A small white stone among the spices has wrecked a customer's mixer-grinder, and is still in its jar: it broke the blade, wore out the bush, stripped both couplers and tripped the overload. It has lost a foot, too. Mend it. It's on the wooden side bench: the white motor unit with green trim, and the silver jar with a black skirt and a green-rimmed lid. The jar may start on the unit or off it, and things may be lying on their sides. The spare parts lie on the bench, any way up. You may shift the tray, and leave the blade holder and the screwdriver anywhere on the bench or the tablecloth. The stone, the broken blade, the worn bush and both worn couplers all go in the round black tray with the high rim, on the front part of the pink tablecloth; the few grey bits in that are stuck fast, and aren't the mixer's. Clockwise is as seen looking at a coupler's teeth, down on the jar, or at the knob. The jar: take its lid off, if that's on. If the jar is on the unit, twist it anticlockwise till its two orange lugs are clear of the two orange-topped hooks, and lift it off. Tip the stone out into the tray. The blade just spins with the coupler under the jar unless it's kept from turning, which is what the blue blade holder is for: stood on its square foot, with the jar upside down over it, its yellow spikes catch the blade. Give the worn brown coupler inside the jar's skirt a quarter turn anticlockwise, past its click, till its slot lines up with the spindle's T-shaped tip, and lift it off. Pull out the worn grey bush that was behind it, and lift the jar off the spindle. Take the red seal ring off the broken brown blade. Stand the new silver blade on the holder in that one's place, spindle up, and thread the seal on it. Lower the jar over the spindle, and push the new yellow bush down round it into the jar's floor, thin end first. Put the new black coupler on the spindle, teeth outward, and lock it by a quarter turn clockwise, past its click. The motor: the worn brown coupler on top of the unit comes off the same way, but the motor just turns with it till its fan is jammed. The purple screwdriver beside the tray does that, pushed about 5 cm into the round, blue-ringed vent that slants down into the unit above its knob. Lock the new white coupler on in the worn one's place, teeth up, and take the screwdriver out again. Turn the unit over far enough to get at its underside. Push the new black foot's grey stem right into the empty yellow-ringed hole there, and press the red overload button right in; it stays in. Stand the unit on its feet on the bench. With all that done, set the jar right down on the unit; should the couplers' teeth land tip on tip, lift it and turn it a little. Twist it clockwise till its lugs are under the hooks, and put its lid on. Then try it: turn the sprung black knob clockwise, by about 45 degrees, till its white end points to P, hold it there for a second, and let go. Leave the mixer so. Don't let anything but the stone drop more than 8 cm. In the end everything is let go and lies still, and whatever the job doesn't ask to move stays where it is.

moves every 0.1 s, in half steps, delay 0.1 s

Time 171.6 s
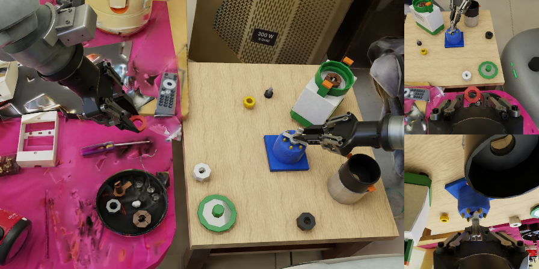C558 R576697371429563531460500408013e661571314 L495662349554584502505500400029e416575268

R499510502
R501506503e517516492
Re516512490
hold
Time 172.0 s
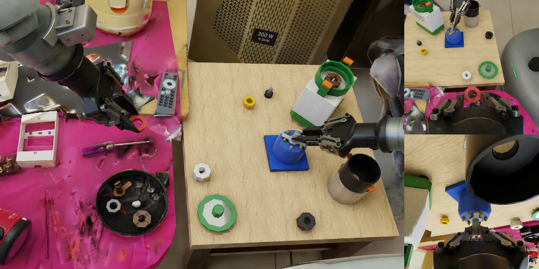C558 R576698372429563531460501408013e662573314 L495662349554584503505500400029e417574269

hold
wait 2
R500500500500500500515 L528508506
R500500500500500500515 L555518514
R500500500500500500513 L568522514
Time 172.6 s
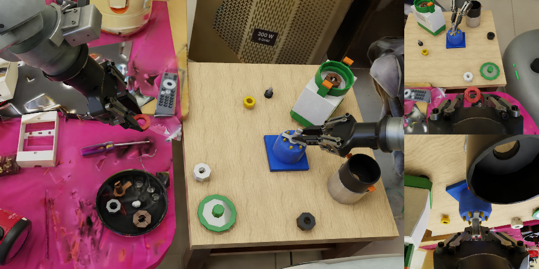C558 R576698372429563531460501408025e664574313 L501664352554584503505500400029e419573273

Re516510490 L545516508
Re517512488 L547516508
L560518514501498498490
L568522514e524500553
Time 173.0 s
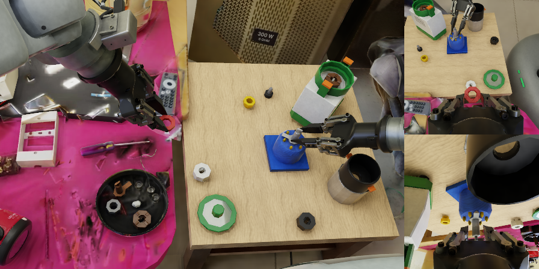C558 R576698372429563531460501408027e665575312 L510667354555584504506501400029e422571281

L546514506
R515488491 L547514508
R528474487 L559518516500498500490
R536470484e535488448 L569522517
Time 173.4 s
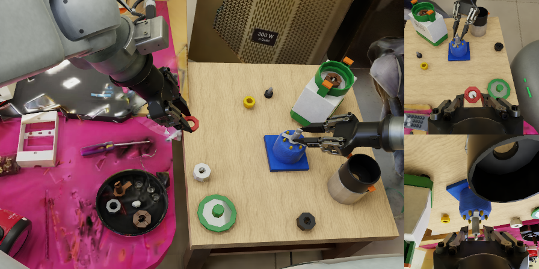C558 R580695371429563531460501408027e668573307 L523672357555584504507500400029e428570291

R524484487e527496462 L545514512
R529480480497504497500 L543514511
R541472468494506493500 L555518519500498500490
R548466463493508492500 L569520517
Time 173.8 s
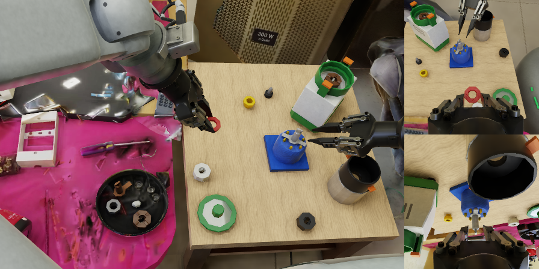C558 R586690368432566532458501409027e672570299 L532675359555584504507500400029e433571299

R534482469494506495500 L545512512
R537488468494508493500 L544514514500498500490
R550492459493508490500 L557518520
R557490453492510490500 L569522517
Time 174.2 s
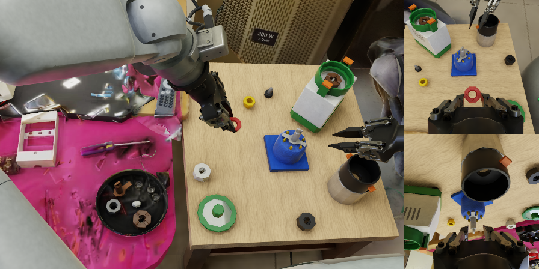C558 R596686361438571533453500412027e674563288 L544679363554584504508500400029e441572308

R538498465494506493500 L544512514
R540500466494506493500 L544512514500498500490
R552500458493508490500 L557516520
R559500454492510490500 L568520516
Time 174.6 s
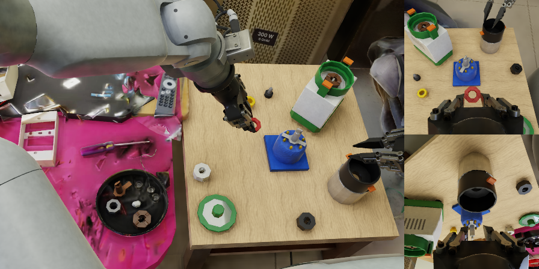C558 R604685355443575533449500414027e673557281 L553682365554584505509500400029e448574315

R541502464494508493500 L543514516
R532508473496506494500 L535510514501498498490
R531512475496506494500 L534510513
R531512477496506494500 L536510508e535496519
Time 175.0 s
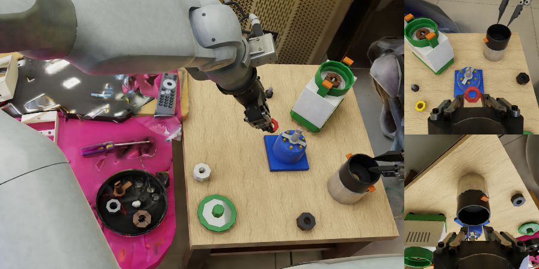C558 R611687349448579533445499416027e670552277 L562685368554584505510500400029e455576320

R524510480496504494500 L529506509e533492515
R518506484498504495500 L516508509
R516504490 L509508509
R511504490497502497500 L509508504
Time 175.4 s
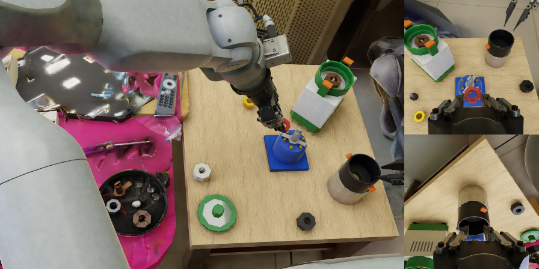C558 R615688346451581533443500418027e669550277 L567686369555583505509500400029e460576323

R510504492 L509506504
R510502492 L509506504
R510504492499502497500 L512504503500498500490
R510504492 L512502503e515494505
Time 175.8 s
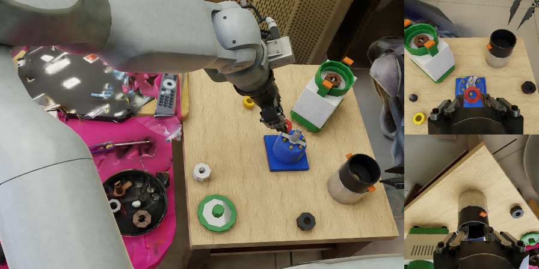C558 R617689345453582533442500418027e668549276 L568688370554584506510500401029e462577324

R505502494 L510500502e514492504
R504500495
L497504503
hold
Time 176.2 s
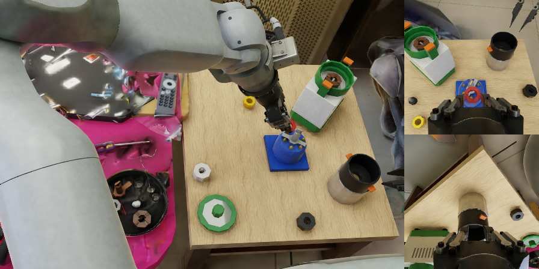C558 R618689344454582533442500419027e668548276 L570688370555584506510500401029e464576325

hold
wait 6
R500500500498502499540 L517502501
R500500500498502499540 L533506504
R499500502500500500540 L543506502
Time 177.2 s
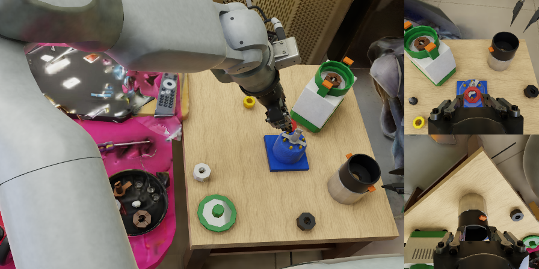C558 R618689344454583533441500419063e667548276 L573689371554584506510500401029e467577326

R499500502500500500539 L546502506
R499500502500500500528 L531510505
R499500502500500500515 L513520501
R487524514 L504526500
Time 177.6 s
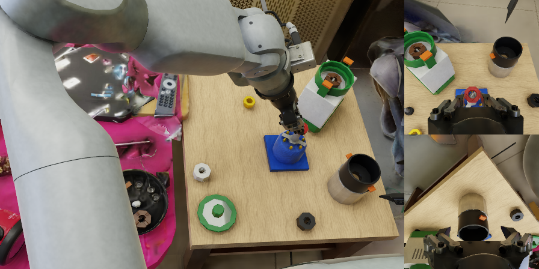C558 R618689344454583533442500419096e668550278 L578691371554584506511500401029e471579328

R475546526500502500500 L503528499
R469548525 L498532499
R472540522 L498530499e495532506
R484522515 L498520499e494526504
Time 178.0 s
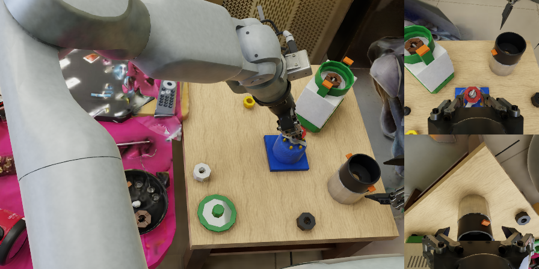C558 R613699348455583533441500419096e672557283 L577699371554584506510500401029e471584330

R486518511 L504512500
R488522512 L505510503
R486524511 L504514500
R491512509 L504508500
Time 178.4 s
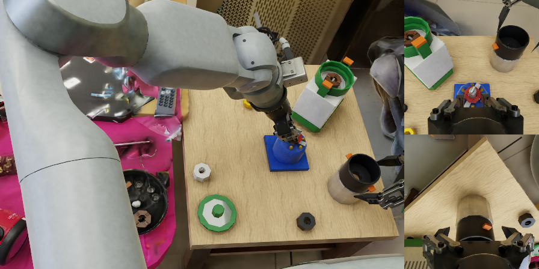C558 R611703349455583533441500419096e674562286 L578701371554584506511500401029e471587330

R492508507
R494512508 Le493512501
R494512508 Le491514500
R495510506 L503496499
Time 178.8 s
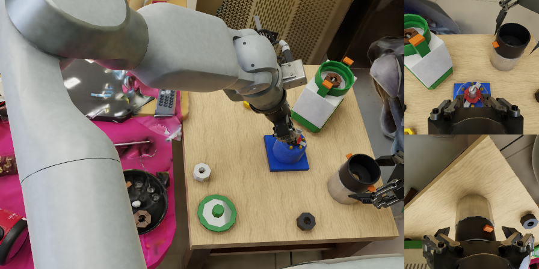C558 R610705350455583533441500419096e675565288 L578702371554584506510500401029e470588330

R495508506 L503494499
R495510506 L504494500
R495510506 L504496500
R497506505 L503496499
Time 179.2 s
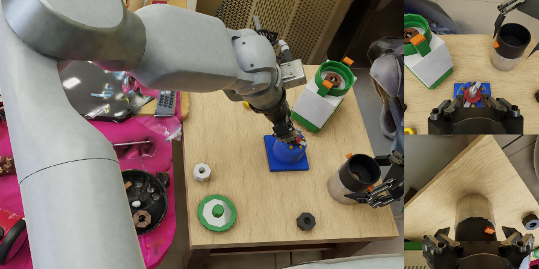C558 R609707351455583533441500419096e676567289 L578702371554584506511500401029e470588330

R500502504 L503496499
L504496500
L504496500
L504496500
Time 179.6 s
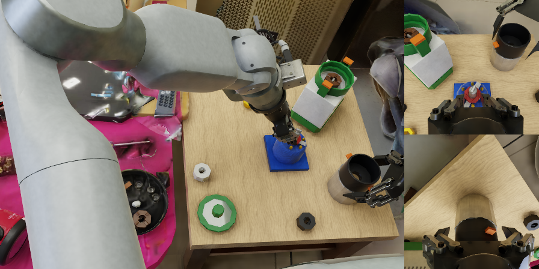C558 R609707352455583533441500419096e676568290 L578701371554584506510500401029e470588330

L503496499
L503496499
L503496499
L503496499
L503496499
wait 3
R500500500500500500460 L501500498500500500514
R500500500500500500460 L501500498500500500507
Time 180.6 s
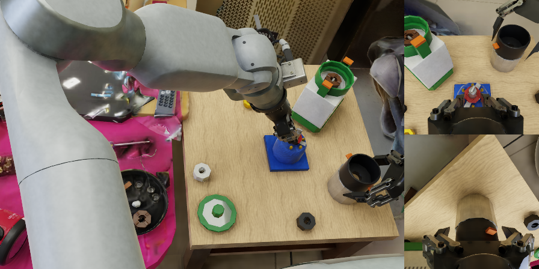C558 R609707352455583533441500419087e676568290 L578701371554584506510500401030e470589330

R500500500500500500460 L500500500500500500506
R500500500500500500460
R500500500500500500460
R500500500500500500460
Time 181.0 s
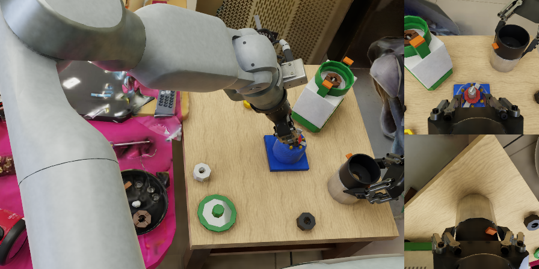C558 R609707352455583533441500419075e676568290 L578701371555584506510500401036e469588330

L485476500
L470452499
R500474500 L464434507500500504500
R500450500 L466430511498500508500
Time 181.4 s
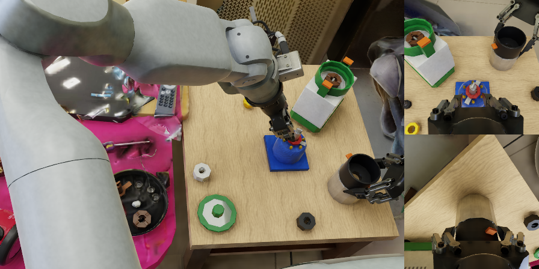C558 R609706352455583533441499419075e675566288 L573694371553585505511500401036e467583328

R489434506 L470446537499500513500
R481434509 L471468559500500520500
R477438511 L472484566502500521500e560464508
R470442517 L468504569500500520500
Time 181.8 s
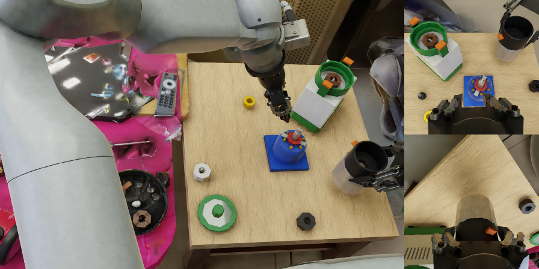C558 R606693353455583533440499420075e672558285 L568685379544590503509499400036e472576328

R461440522 L463522571500500520500
R458440525 L463528571500498520500
R453446529 L466538564501498518500
R448450531 L469546563501498518500
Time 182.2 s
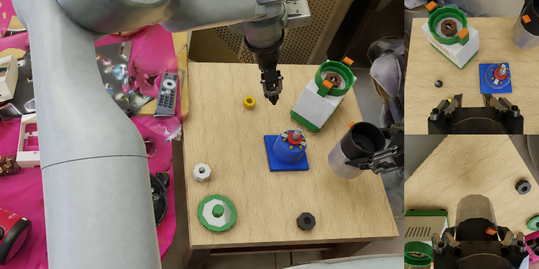C558 R598681359455583533440499420075e668552284 L561691392530595502508499400036e485578331

R448452531 L469550554499498517500
R447460535504498500490 L473554549501500516500
R445466538 L475558544502500514500
R447470535 L480556533500500513500e517578516
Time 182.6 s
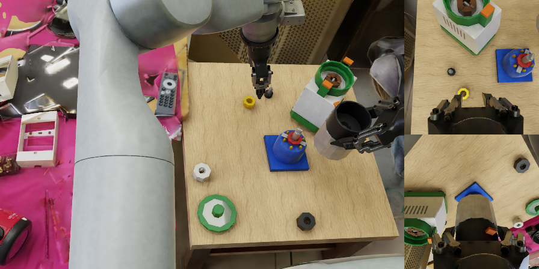C558 R587674365454583533441499420075e664549288 L556703400519598502507500400036e493586334

R466478526 L492534523499498506500
R473496521e492504523 L508510512
R474508519e493510530 L503500508
R472508518 L504498502
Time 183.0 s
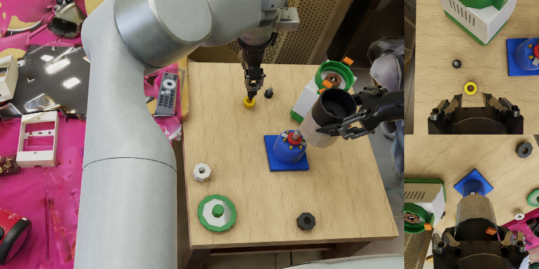C558 R582674368455583533441500419075e661549293 L556705403518598502508500400036e494593335

R479504517
R483502514
R486502511
R487502509502498501490
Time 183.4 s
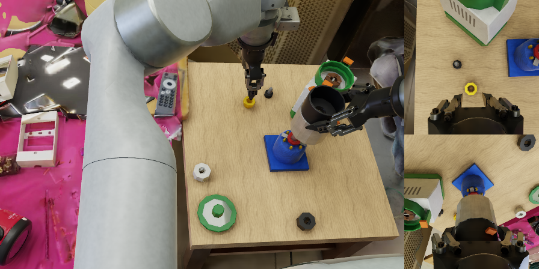C558 R579676370455583533441500419075e659551297 L556705403518598502508500400036e494593335

R490502508
R490500508 Le493510501
R490500508 Le493510501
R490500508
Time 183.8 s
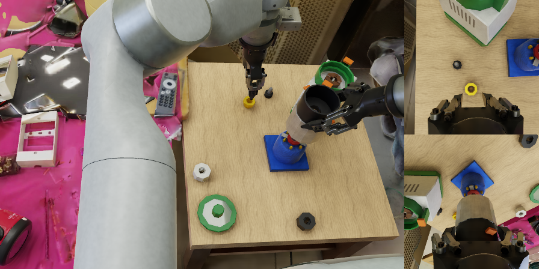C558 R577676371454582533442500419075e658551299 L556705403517598502508500400036e494593335

R494498508
R496498505
R498498504
hold
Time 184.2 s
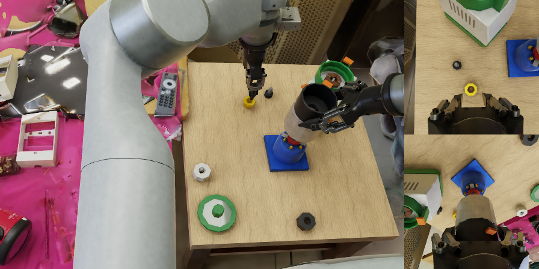C558 R576677372454582533442500419075e658551301 L556705403518598502508500400036e493595336

R497496501
R497496501
R497498501
R499498502
R499496502
R497496501
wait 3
R499504502 L504524502500496500500
R501512503499500502490 L505546503500492500500
R501532503 L509552500
R503542503 L511544501
R502548501 L510522502
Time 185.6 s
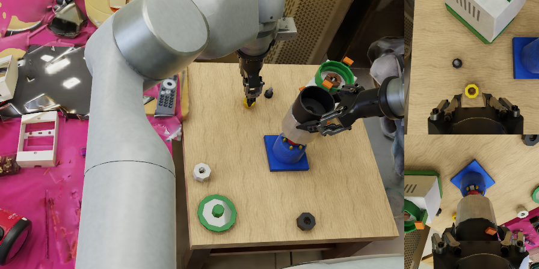C558 R576682372453582533442499419075e657554304 L557714403517598502512500401036e494601336

R501546503 L506506501
R499548502 L504496502
R499546502
R500542500
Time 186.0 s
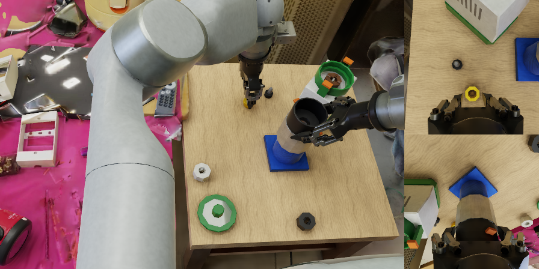C558 R576691372453582533442499419075e656559310 L557715403518598502512500401036e494604336

R501536503
R501528503
R499516502
R498512504
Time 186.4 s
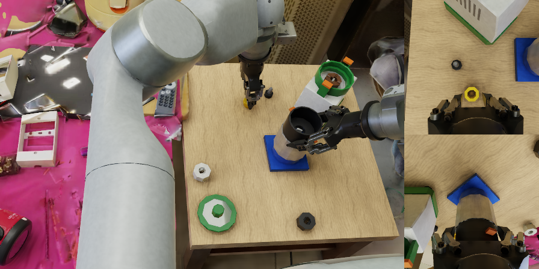C558 R577697372453582533441499419075e655562314 L557715403518598502512500401036e494604336

R498514504
R499514502
R499512502
R499510502
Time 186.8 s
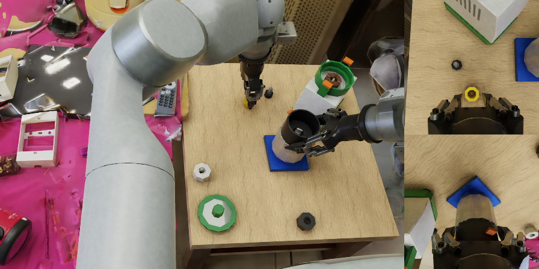C558 R577700372453582533441499419075e655564315 L557715403518598502512500401036e494604336

R499510502
R499510502
R499508502
R499504502
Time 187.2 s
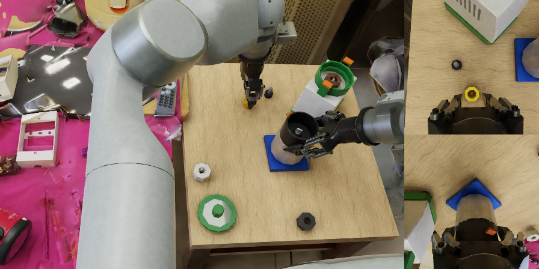C558 R577702372453582533441499419075e654565316 L557715403518598502512500401036e494604336

hold
hold
hold
R499500502500500500518 L500500500500500500464
R499500502500500500518 L500500500500500500464
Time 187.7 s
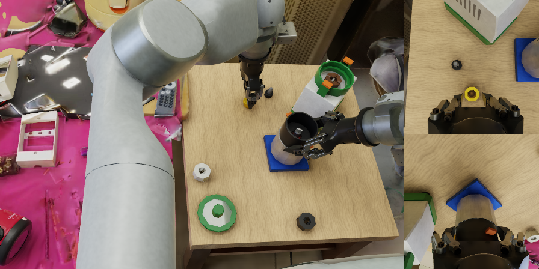C558 R577702372453582533442499419075e654565317 L557715403518598502512500401026e494604336

R500500500500500500516 L500500500500500500474
R503502499500500500505 L500500500500500500474
L500500500500500500474
R503502497
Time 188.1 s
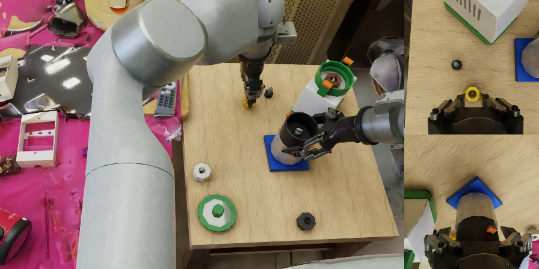C558 R576702373453582533442500419092e654565317 L557715403518598502512500401027e494603336

R503502497
R503502497 L500476500
R503504497 L500452500
R517480488 L504422495500504500490
R530456478 L509410484500510500490
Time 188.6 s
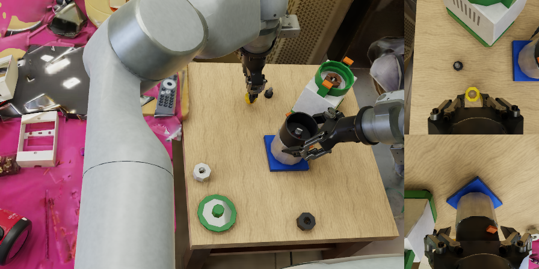C558 R577700372453582533442500419092e656563314 L557707403517599502511500401027e493597335

R534442474 L516404474500516500490
R536444470 L515406467500520500490
R536428479 L521410459500524500490
R537416486 L524412452500526500490
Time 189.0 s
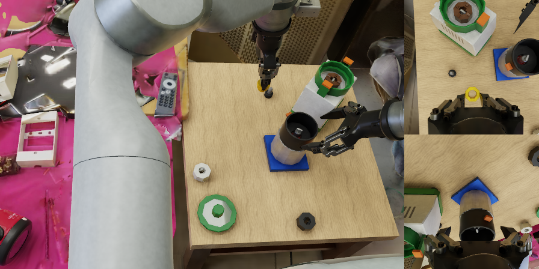C558 R584687368453582533442500418092e661556301 L561687397517599500498501400027e491584333

R555422490 L533424438499530502490
R574440488 L534434430499532502490
R571496489e535510448 L533464434498532499490
R556538493e531530486 L529488443498528499490
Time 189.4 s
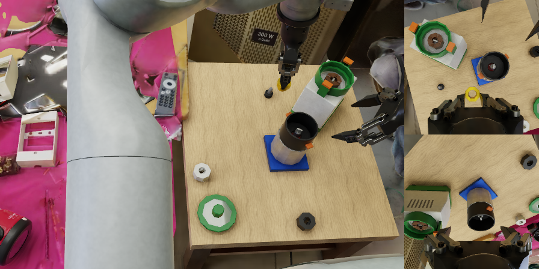C558 R597676367453582534443501418092e667552287 L568674384517599496474500403027e490574330

R541554488 L520502452500522500490
R525532494 L513500471500514500490
R511512496 L509514480498510499490e496516505
L506526487500508500490e496524509
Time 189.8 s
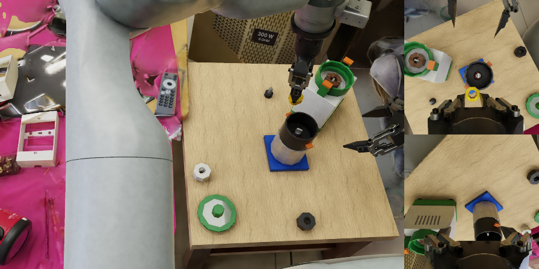C558 R600681366453582533442500419092e670555286 L570675378516599495465501406027e490573330

L508530482498508499490
L508522484498508499490
L505518489498506499490
L504516491500506500490
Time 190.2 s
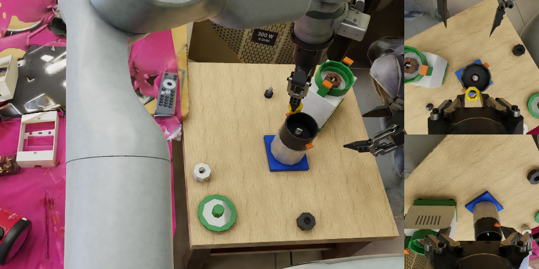C558 R601681366453582533442500419092e670555286 L572679376516598493460500408027e490576331

L503514493
L502514490500504500490e495520506
L502514492e495524506
L504512491496504498490
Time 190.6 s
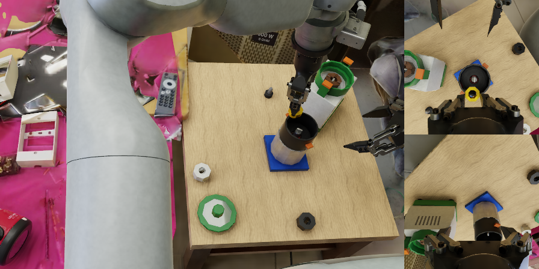C558 R601682366453582533442500419092e670555286 L572682375516599494458501409027e490578332

L503508493
L501506498
hold
hold
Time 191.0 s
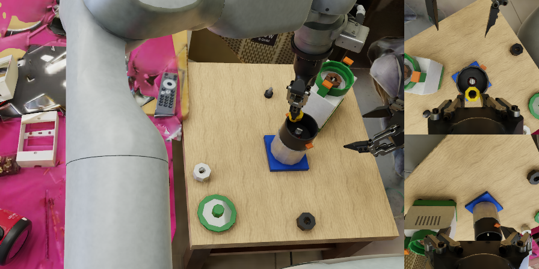C558 R601682366453582533442500419092e670555286 L573683374516598492457500410027e490579332

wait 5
L509506495
L518512489
L525514485
L525514483
L517518488
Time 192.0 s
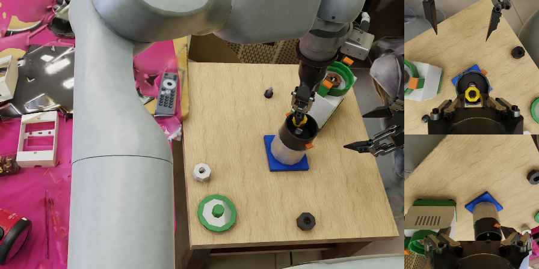C558 R601682366453582533442500419092e670555286 L576685372516598493457500410027e492581333

L505524494
L499528497e495532506
L498530499e495534506
L502516496
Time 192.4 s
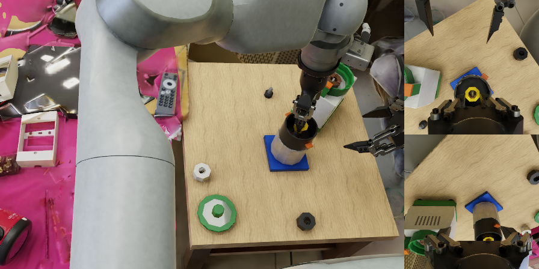C558 R601682366453582533442500419092e670555286 L577691371516598492456500410027e492585334

L500512500
L500516500
L498518499
L497510501
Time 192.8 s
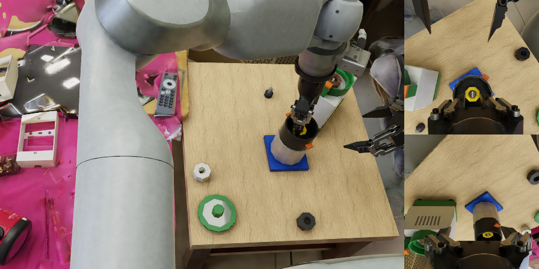C558 R601682366453582533442500419092e670555286 L578694371516598492457500410027e492588334

L497510501
L496512500e497518503
L496516500e495522502
L499512497
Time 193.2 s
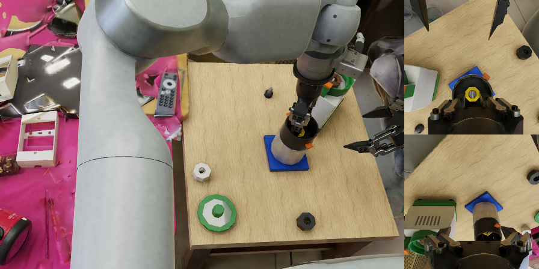C558 R601682366453582533442500419092e670555286 L577696371516598492456500410027e492590335

L500510500
L500506500
L498504499
L498504499
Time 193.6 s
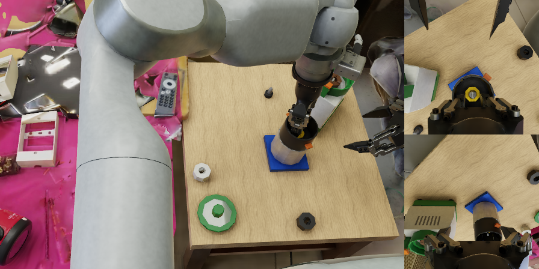C558 R601682366453582533442500419092e670555286 L578697372516598492457500410027e492591335

L498504499
L498504499
L498504499
L498504499
L498504499
L498504499
L498504499
L498504499
L498504499
L498504499
L498504499502500501514
L498504499502500501506
L498504499
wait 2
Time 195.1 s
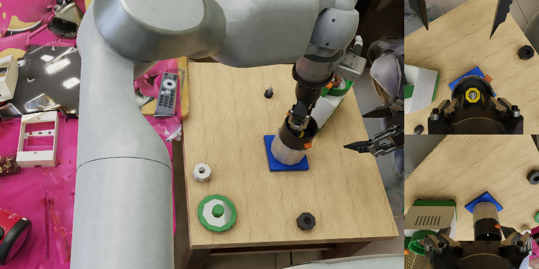C558 R601682366453582533442500419092e670555286 L578697371516598493457501410032e491590335

hold
L493470501
L487440505
L494412495499494497500
L502402477500490496500
L509424451501486494500
